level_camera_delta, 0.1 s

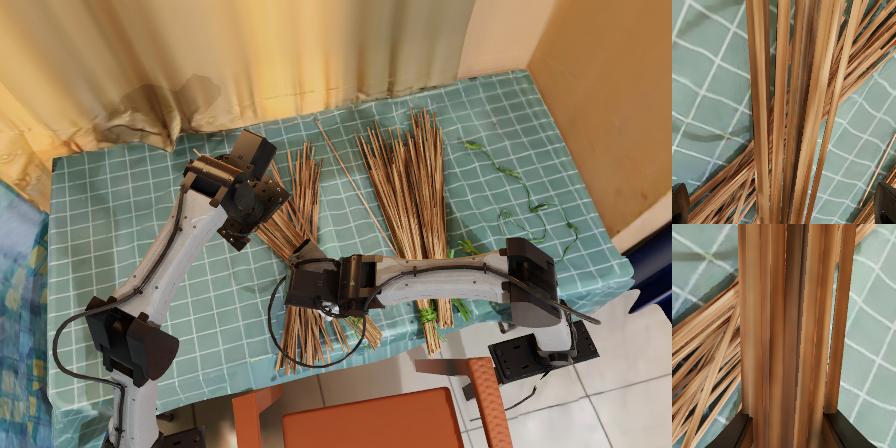R -16 933 328, -19 87 45, 69 -21 69, 28. L -143 855 428, 11 96 24, 67 -25 70, 90. Camera 1037, 0 90 44, 100 0 0

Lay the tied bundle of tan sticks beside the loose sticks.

R496496501505497498472 L507505498496499500499
